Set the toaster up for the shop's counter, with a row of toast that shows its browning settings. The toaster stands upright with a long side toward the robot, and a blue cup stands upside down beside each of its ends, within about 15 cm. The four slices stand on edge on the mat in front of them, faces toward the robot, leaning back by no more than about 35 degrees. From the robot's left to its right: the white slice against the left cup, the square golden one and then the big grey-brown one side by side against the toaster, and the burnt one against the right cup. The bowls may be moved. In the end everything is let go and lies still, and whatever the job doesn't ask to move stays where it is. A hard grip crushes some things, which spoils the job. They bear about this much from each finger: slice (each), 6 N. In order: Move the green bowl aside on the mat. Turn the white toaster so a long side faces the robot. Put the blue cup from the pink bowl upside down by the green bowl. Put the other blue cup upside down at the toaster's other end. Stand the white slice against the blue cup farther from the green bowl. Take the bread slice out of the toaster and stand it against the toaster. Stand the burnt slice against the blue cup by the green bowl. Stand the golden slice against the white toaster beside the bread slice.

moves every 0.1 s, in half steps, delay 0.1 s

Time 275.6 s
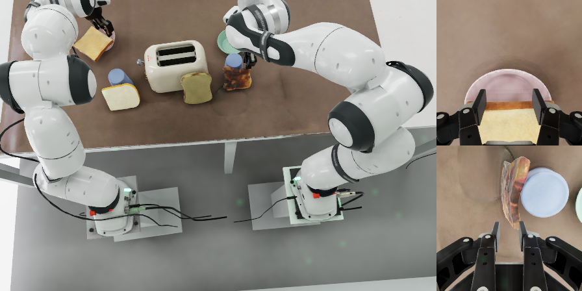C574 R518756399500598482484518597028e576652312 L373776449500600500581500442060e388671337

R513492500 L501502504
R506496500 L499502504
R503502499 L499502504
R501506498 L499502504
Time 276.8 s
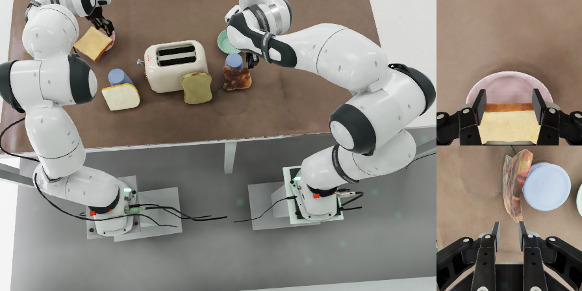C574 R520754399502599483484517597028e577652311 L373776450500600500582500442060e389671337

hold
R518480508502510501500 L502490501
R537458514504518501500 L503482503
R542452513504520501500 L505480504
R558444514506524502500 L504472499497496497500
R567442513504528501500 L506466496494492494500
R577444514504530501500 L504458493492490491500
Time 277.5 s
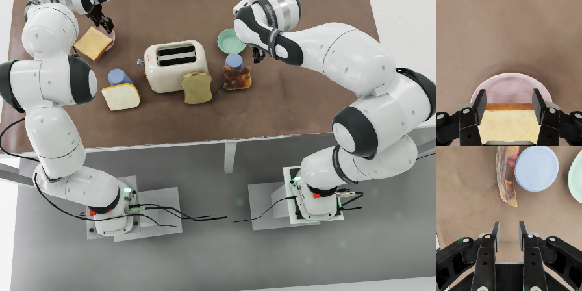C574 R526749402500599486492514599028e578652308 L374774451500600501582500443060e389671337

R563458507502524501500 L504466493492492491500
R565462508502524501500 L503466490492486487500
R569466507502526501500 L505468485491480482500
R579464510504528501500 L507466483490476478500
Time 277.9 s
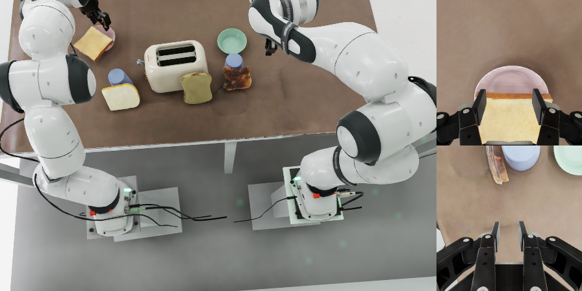C574 R536743405498599488504512599028e581651304 L372769451501600498585498448060e388671337

R565470506502522501500 L509474486492480479500
R569470507503524499540 L509474484493480477492
R573468509503526499540 L508474482493478475492
R582466514504528499540 L509472478492474472492
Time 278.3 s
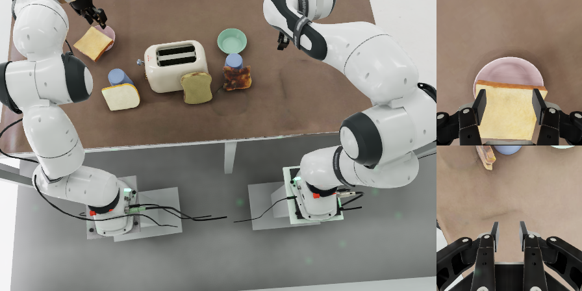C574 R547739408497600490516510598037e582651301 L371766449509599495590490457056e386671337

R565472508502522501540 L511474480493480477500
R568470509502524501530 L507474477495478475500
R570470512503526499517 L509472473495478475500
R579466515503528499500 L508470469495474471500
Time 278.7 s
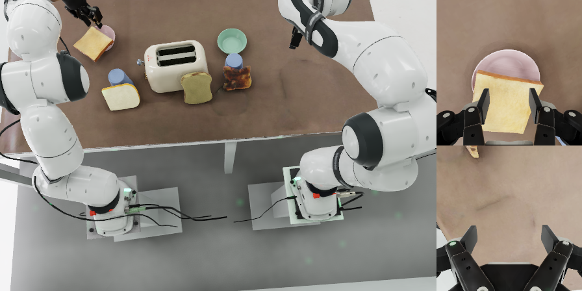C574 R558735411496600493527508596086e584651299 L369764447517598493593482468052e383671337

R563470512503522499500 L509472471495480475500
R567468515503524499500 L507470466498478474500
R570466518503526499500 L507472464498476474500
R579462521503528499500 L507472458499474470500
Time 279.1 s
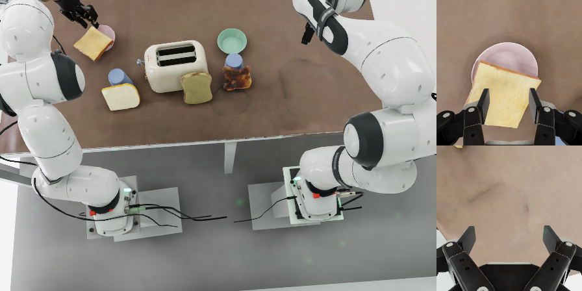C574 R568733414497600496538505592088e584651298 L367762445525596493594474480052e381671337

R562468516500522500500 L508476461500480475500
R566468517500524500500 L508476456500478473500
R569468520501526498500 L508476454500476473500
R580468526501530498500 L507476452502474469500
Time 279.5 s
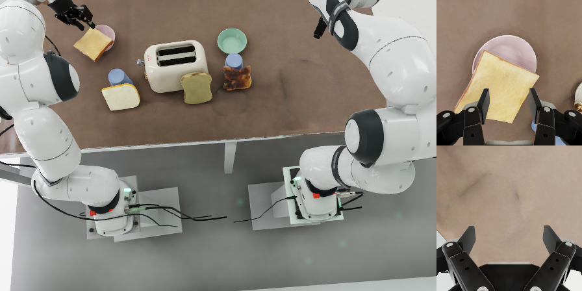C574 R579729417497600498549503587088e585651298 L364761442534594495593466490052e378669334

R562474522500524500500 L510478457502480473500
R565476525500524500500 L504478453503476472500
R571476529499524497500 L503478451504470468500
R562480528499522497500 L506480456503472470500
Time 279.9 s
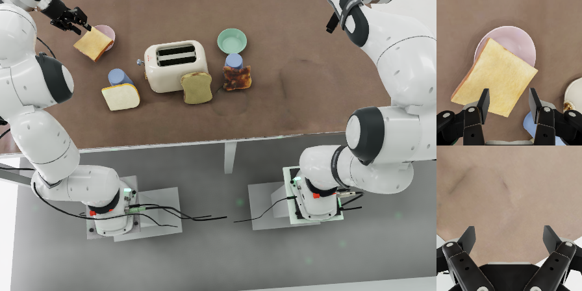C574 R590725419498600501559500581088e586651298 L362760438543590499590457501052e376667331

R543488524496516499500 L499482449507468466500
R521496521496510501500 L496482446509462465500
R505500516496506501500 L493486443512456462500
R501500515496504501500 L488488439515454461500
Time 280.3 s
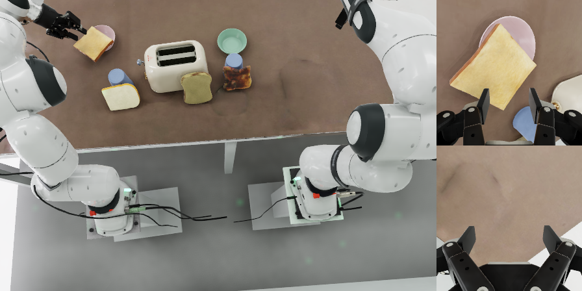C574 R597723421499600503564499577088e586651299 L359760433553584507583446514052e374664326

R500500513 L488492439517452461500
R500500513 L490496440518454462500
R500500513 L492502445522454463500
R501500511 L494508448526454466500
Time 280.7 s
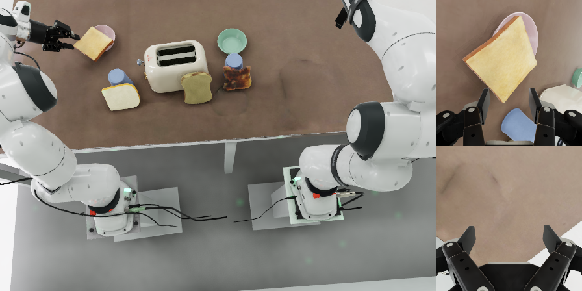C574 R597723421499600502565499576088e586651300 L354761426563574524568433530052e371661319

R499500508 L494514452527454467500
L497520457529454469500
L500524466531454470500
R497498495 L503526476529456474500
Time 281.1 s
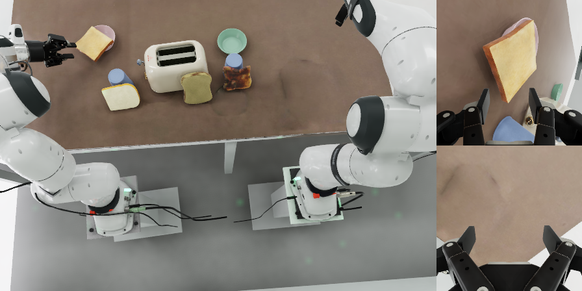C574 R597723423499600500565500576088e587651303 L351766420566560545548420536052e370659314

R498498493 L505516483523466482500
R500498494 L507510490521470486500
R500498494 L507504498521474488500
R500498494 L506504502522474490500
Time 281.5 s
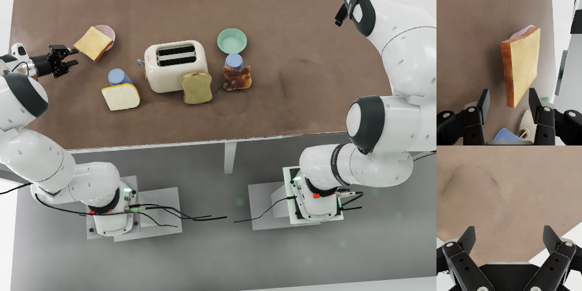C574 R597723423499600500565501576088e587651303 L351771419563549560534413536052e369659313

R500498494 L504506499520476492500
R500498494 L503506499516480495500
R500498494 L502508501514482494500
R500498494 L503510505514482494500
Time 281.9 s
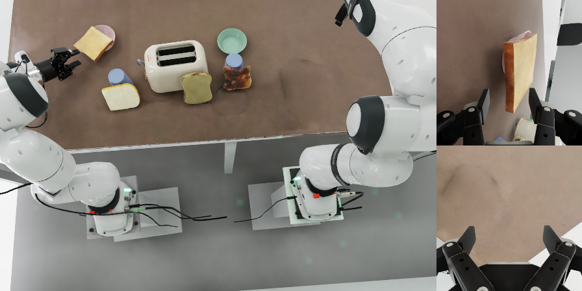C574 R597723423499600500565501576088e587651303 L352773419560542568526409534052e369659313

R500500494 L502512507514480494500
R500500494 L503510505511486497500
R499502496 L504506501511490499500
R499504496 L500500500508492501500
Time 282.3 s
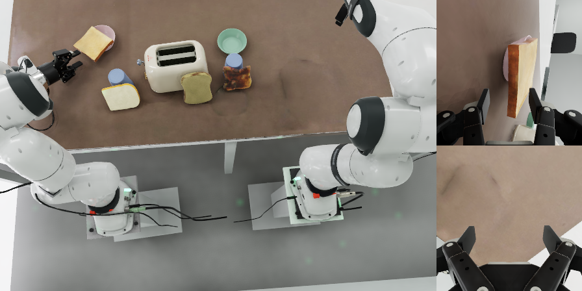C574 R597722423499600501565500576088e587651302 L353775420557539573522408532052e369659314

R501504498 L499496502508494501500
L499496502508494501500
L499496502508494501500
L501496498506494500500
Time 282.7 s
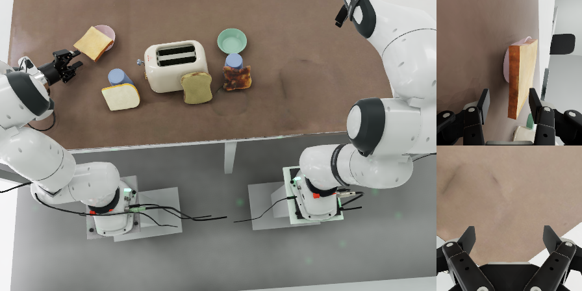C574 R597723422499600500565501576088e587651302 L352775420556538574521408531052e369659314

L503496497
L503496499
L503494499
L502492501
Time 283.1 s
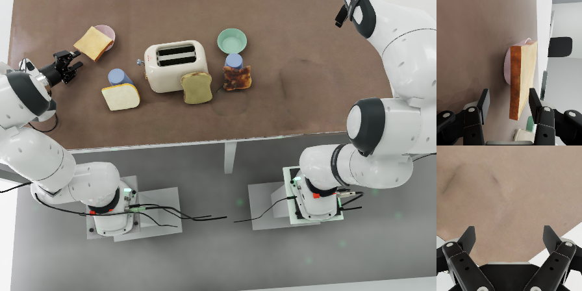C574 R597723422499600500565501576088e587651302 L352775420554537576521407530052e369659314

L502492501
L502492501
L502492501
L503494499
L503496499
hold
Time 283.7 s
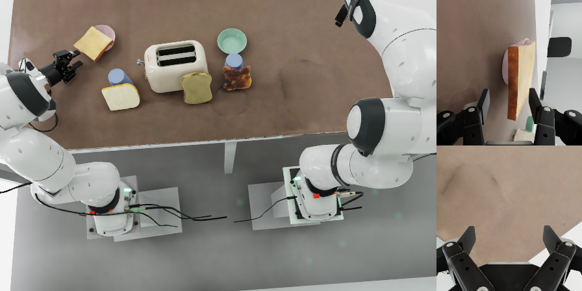C574 R597723422499600501565500576088e587651302 L352775420554536576521407530052e369659314

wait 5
L506500508
L512502516
L523502533500502500500
L529506547
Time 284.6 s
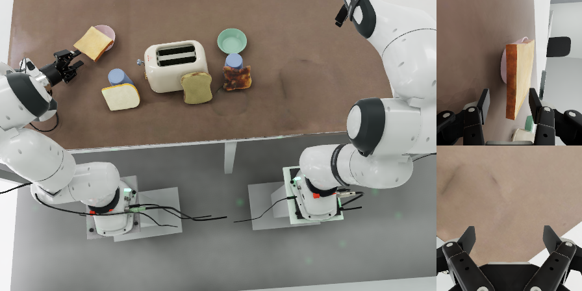C574 R597723422499600501565500576088e587651302 L354774420554536576520407529052e370659314

L528508551
L521514553
L511520544
L503524537495500503500
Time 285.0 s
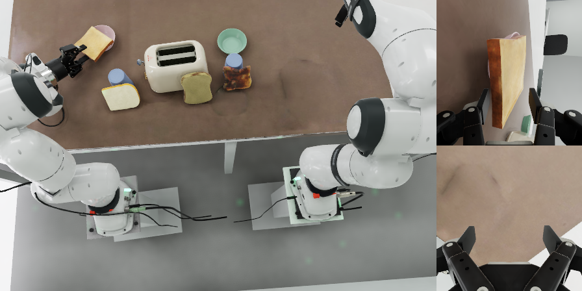C574 R597723422499600501565500576088e587651302 L360772425556534576520406527052e371659315

L493526527495500503500
L488528524495500503500
L487522521500498500500
L488516519504498495500
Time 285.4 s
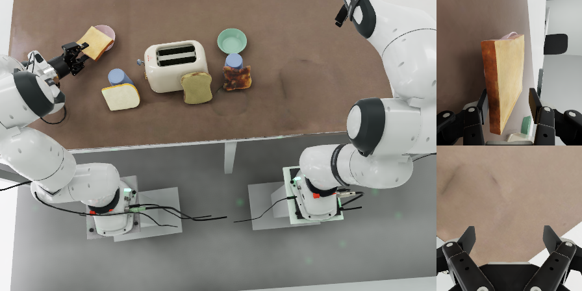C574 R597723422499600501565500576088e587651302 L361772427556534576520406527052e371660316

L490504518514500488500
L491494516525500481500
L484496512527500481500
L479504506524500485500
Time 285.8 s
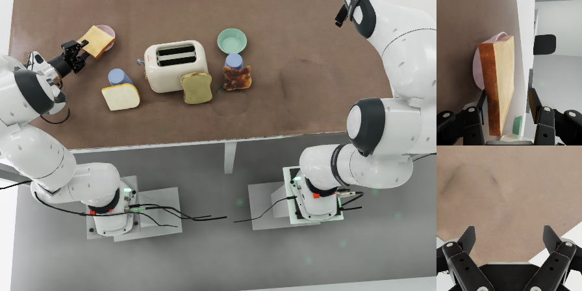C574 R597723422499600501565500576088e587651302 L362769429557523578513403519052e371660318

L480512504513500492500
L484516505508500496500
L485514508504500501460
L487514508502500501460
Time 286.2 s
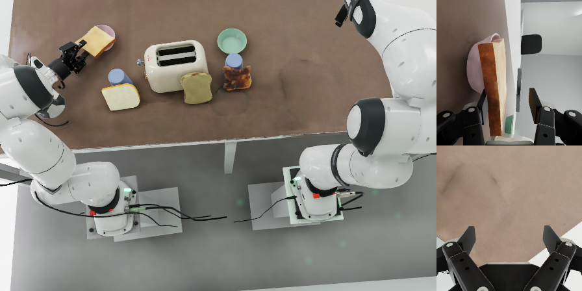C574 R597723422499600501565500576088e587651302 L361768429558515580508401512052e369662321

L487514508502500501460
L487514508502500501474
L487514508502500501490
L489514507
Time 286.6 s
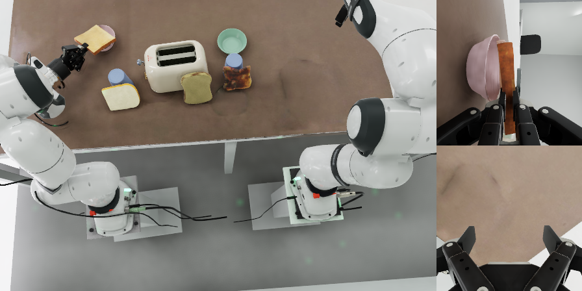C574 R597723422499600501565500576088e587651302 L361768429558514580508401511010e368663322

L492510506
L497506503
hold
L502496501
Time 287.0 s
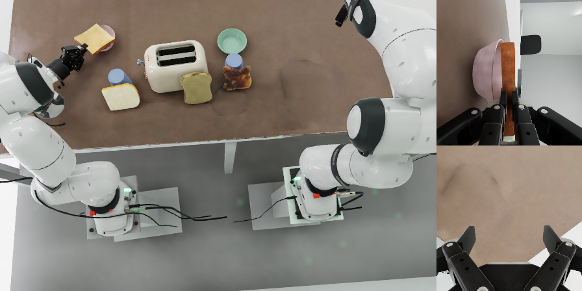C574 R597723422499600501565500576088e587651302 L360771430558514580508401511009e368664324

L503494499
L503494499
L503496497
L503496497
L503496497
L503490497
L503486497
L503470497
L503456497
L503432497
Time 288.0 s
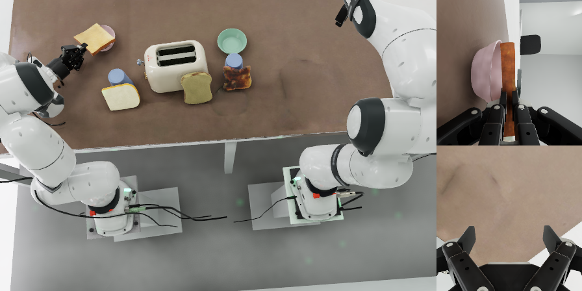C574 R597723422499600501565500576088e587651302 L359769430558513580508401510009e368664323

L504416493
L506422489494500500500
L509434484491502501500
L514462481491502501500
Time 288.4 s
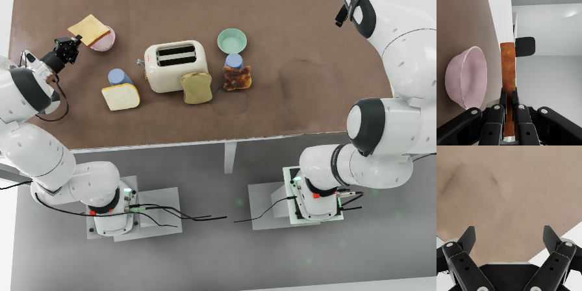C574 R597723422499600501565500576088e587651302 L358758432557511581508401508009e369661318

L514484481491504501500
L516502482491504501500
L516510484489504501500
L513510485489504501500
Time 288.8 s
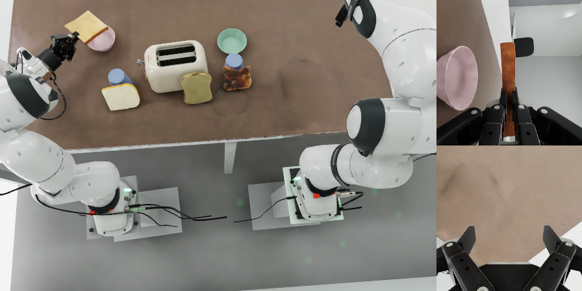C574 R597723422499600501565500576088e587651302 L358754431557510582508401507009e370659313

L512508487491504501500
L512502489493504502500
L507498492
L504496495
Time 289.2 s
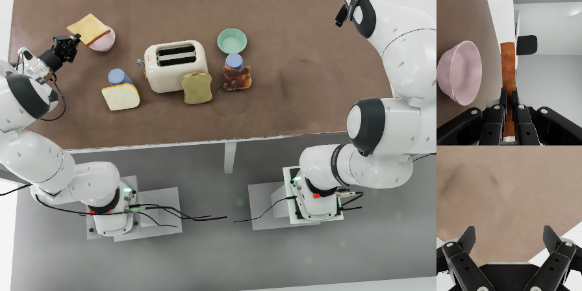C574 R597723422499600501565500576088e587651302 L359755430558514580508401511009e370659312

L501496496
hold
hold
hold
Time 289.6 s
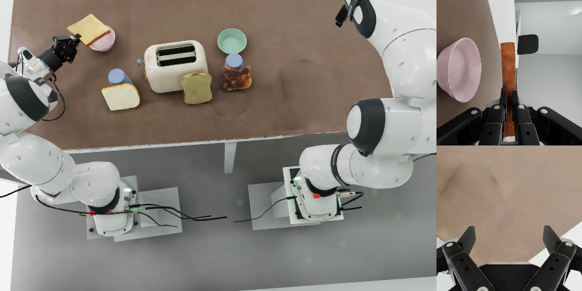C574 R597723422499600501565500576088e587651302 L360755429558514580509401511009e370658311

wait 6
L503488499497506501500
L505474497494514504500
L513444492488526511500
L519418487485534514500
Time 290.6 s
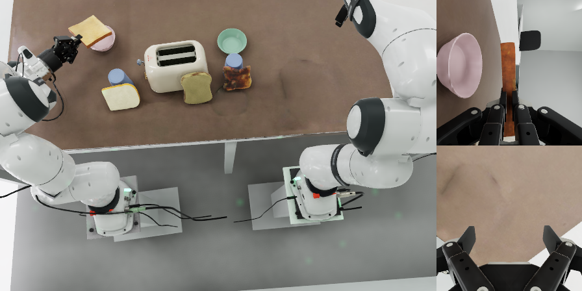C574 R597723422499600501565500576088e587651302 L361754428562517576511401513009e371658310

L527404481484540518500
L535400476483542520500
L546410468484544522500
L558416464485546520500
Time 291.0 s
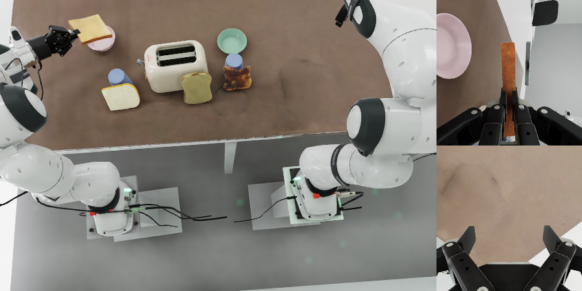C574 R597723422499600501565500576088e587651302 L365742425574531560524405519009e372656303

L567426461487546521500
L570432457487546521500
L573436454488548524500
L574438452488548524500
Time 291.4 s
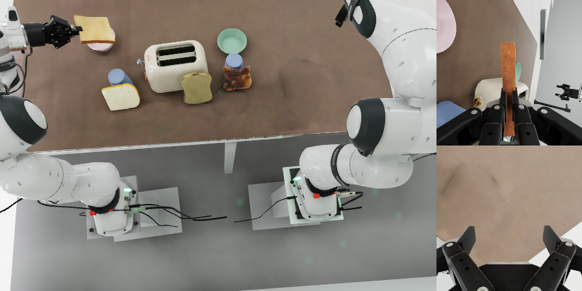C574 R597723422499600501565500576088e587651302 L374731418581544539540410518009e374654297

L575442450490548524500
L575446450492548525500
L556462463495534517500
L558464462495534517500
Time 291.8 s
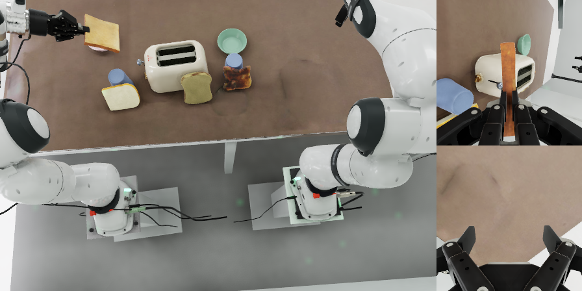C574 R597723422499600501565500576088e587651302 L384722411581556517555417510009e375654294

L561468454494538519500
L550474461495532515500
L557470459496534518500
L563470453498538520500
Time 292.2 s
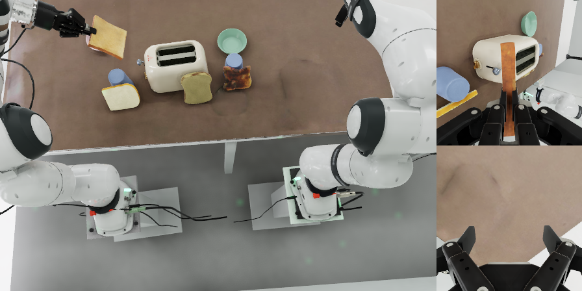C574 R597723422499600501565500576088e587651302 L392718406576564504564423501009e377654292

L551478460497530516500
L560476456498534518500
L565478449500538519500
L551484458500532515500
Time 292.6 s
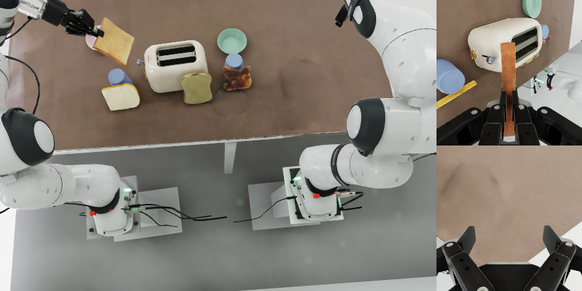C574 R597723422499600501565500576088e587651302 L399715401569572492571430490009e378653290

L559486454501534517500
L561490446502538520500
L550492455501532515500
L558494449505536516500
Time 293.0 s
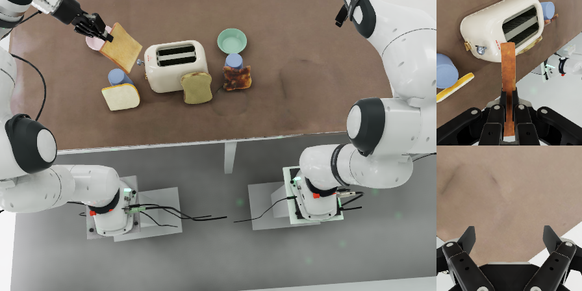C574 R597723422499600501565500576088e587651302 L408713395560578483575438478009e380653288

L561500446507542519500
L548502454504534514500
L556510449506538514500
L557518445507542517500
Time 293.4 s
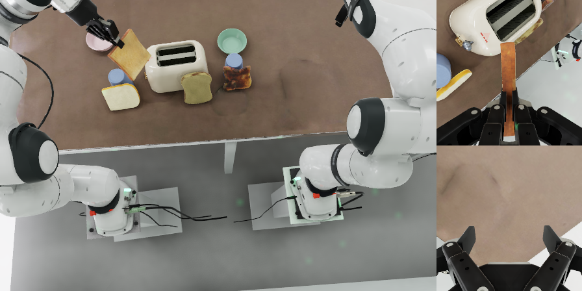C574 R597723422499600501565500576088e587651302 L417712389549584478576446464009e381653286

L544518453506536514500
L550530449508538515500
L552540447512542516500
L539538458509534511500
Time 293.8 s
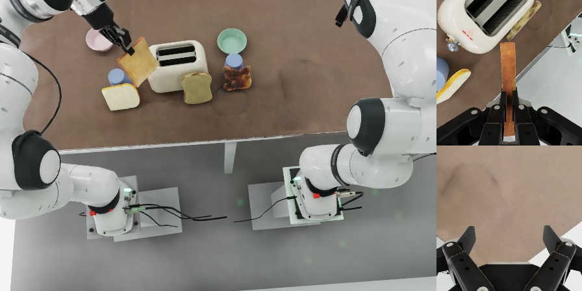C574 R597723422499600501565500576088e587651302 L424714384537589474573454449009e383653284

L543550457513538512500
L541560456515542513500
L530552465513534511500
L532564464515536511500
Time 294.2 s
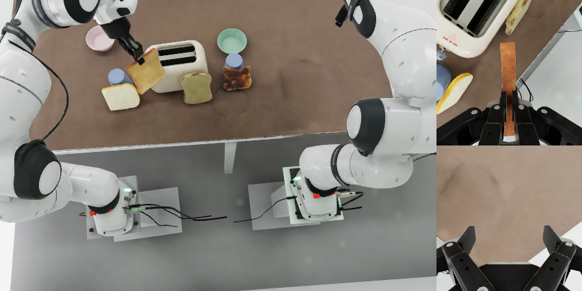C574 R597723422499600501565500576088e587651302 L431720379526593474566463435009e383653281

L531572464517540512500
L520562469514534509500
L520572469515538511500
L517580472517542512500
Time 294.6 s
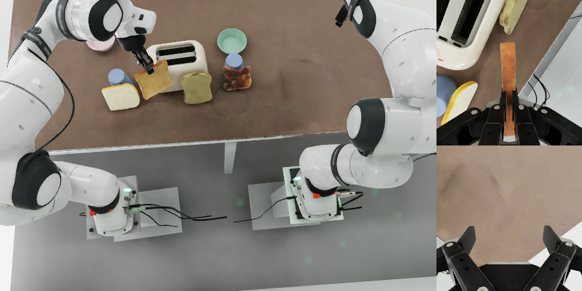C574 R597723422499600501565500576088e587651302 L436728376516596478557473422009e384654279

L512566476514534509500
L510574476516536509500
L507582477518540508500
L502566482515534507500
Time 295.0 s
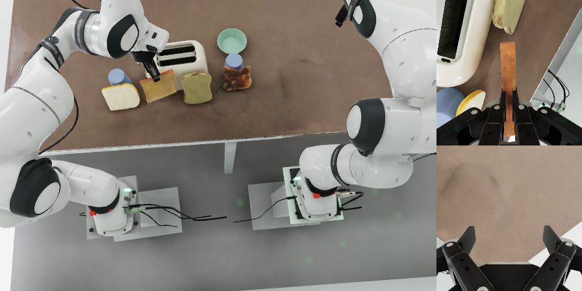C574 R597723422499600501565500576088e587651302 L439738374508598484544482412009e384654276

L500574479517536507500
L497572482517536505500
L497568484515534505500
L495564484513530504500
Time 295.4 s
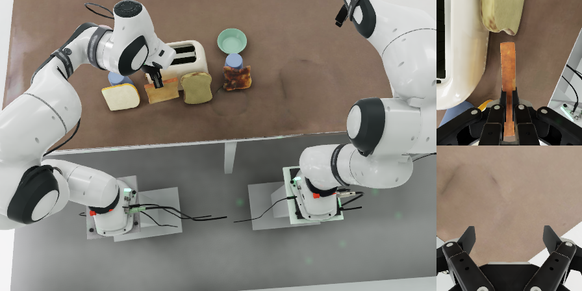C574 R597723422499600501565500576088e587651302 L440748373503600493529492405009e384654275

L494556487511524506500
L493548489509520505500
L493542489507516504500
L495532490503514503500
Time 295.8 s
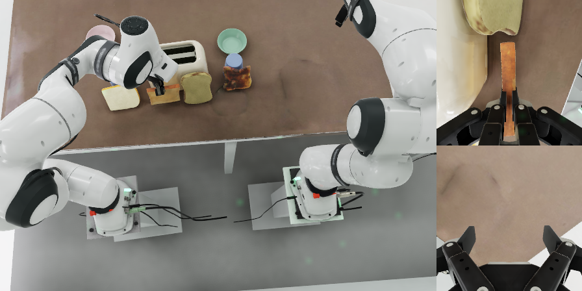C574 R597723422499600501565500576088e587651302 L440756373501600498520498402009e384654274

L494528492501510503500
L494524494499508502500
L496526494499506502500
L495528496499506502500
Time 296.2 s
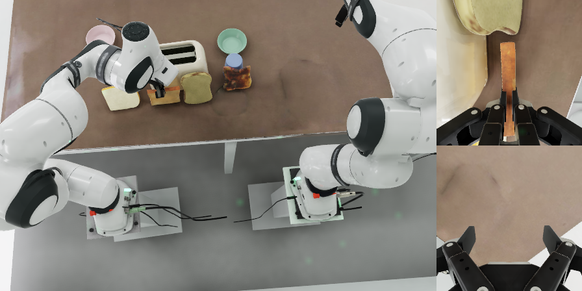C574 R597723422499600501565500576088e587651302 L440759373501600500517500402009e384654273

L497528495499506502500
L497526495497506501500
L498522493497506501500
L500520494497506501500
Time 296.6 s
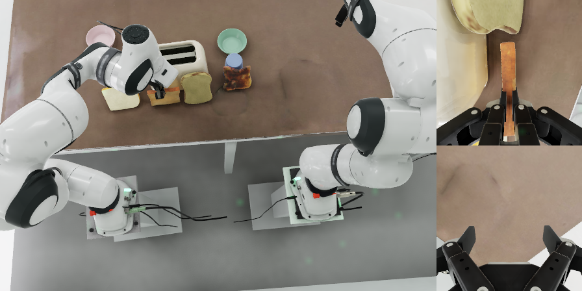C574 R597723422499600501565500576088e587651302 L440760373501600501517501401009e384654273

L499518496497506501500
L500516494497506501500
L500516494497504503500
L500516494495504503500
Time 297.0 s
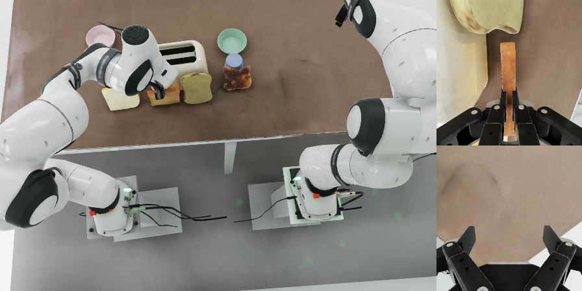C574 R597723422499600501565500576088e587651302 L439761373501600501516501401009e384654273

L499514496
L501512498
L499508502
L499504502
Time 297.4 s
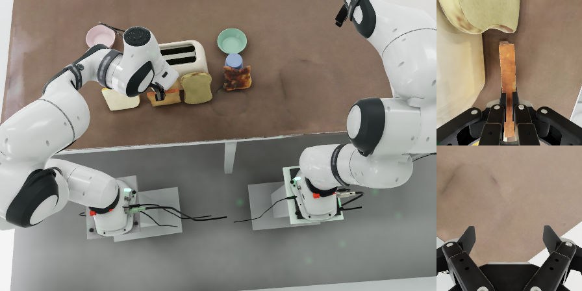C574 R597723422499600501565500576088e587651302 L439762372500600500515500401009e384654274

hold
L501498504
L501498504
L501498503
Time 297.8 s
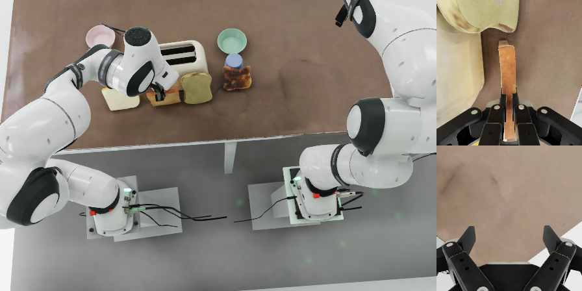C574 R597723422499600501565500576088e587651302 L439763372500600499515499401009e385654275

hold
hold
hold
hold
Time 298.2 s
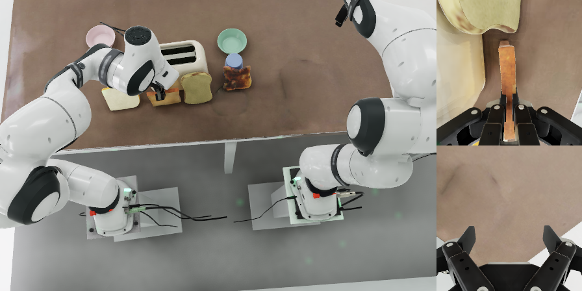C574 R597723422499600501565500576088e587651302 L439763373500600499515499401009e385654275

hold
hold
L499498497500500500510
L499498497500500500510
L499498497500500500509
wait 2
